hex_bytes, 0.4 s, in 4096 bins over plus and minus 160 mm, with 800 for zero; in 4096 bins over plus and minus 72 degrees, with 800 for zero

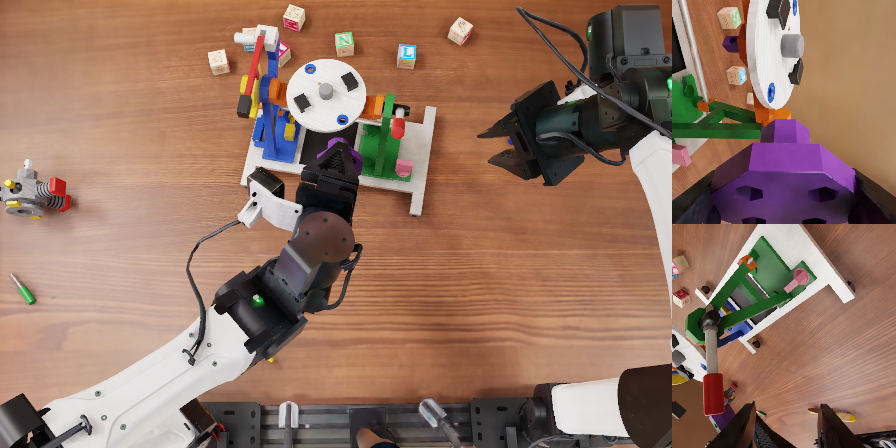R 187 636 299, -51 83 23, 45 48 -75, 31. L -2 662 283, 21 29 93, 10 -96 28, 58. Camera 886, -1 95 30, 100 1 0

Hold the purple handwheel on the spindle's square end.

58273193D6E6697A7FAD06428CC7B46A67EF6E8855
